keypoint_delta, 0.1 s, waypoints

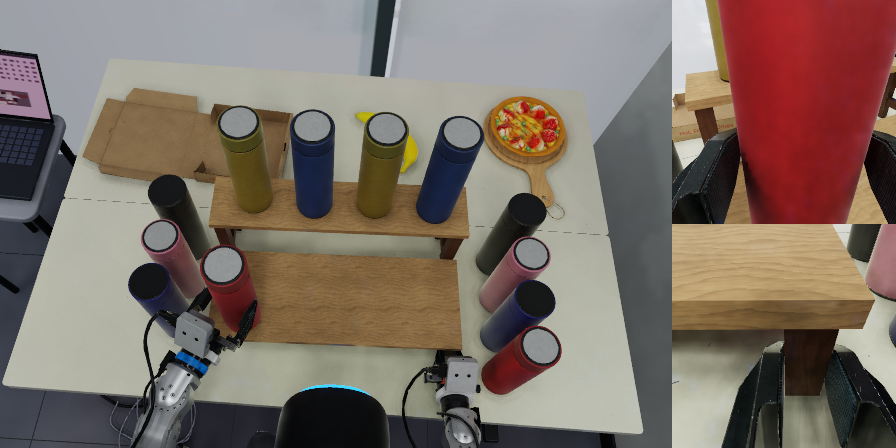R 227 1006 258, 3 29 96, 100 0 -4, 20. L -142 829 292, 45 1 89, 89 0 -45, 64. Camera 1029, 2 89 45, 100 -2 0

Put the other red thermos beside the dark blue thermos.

R499501499521498500481498502 L467493471470498513544497479
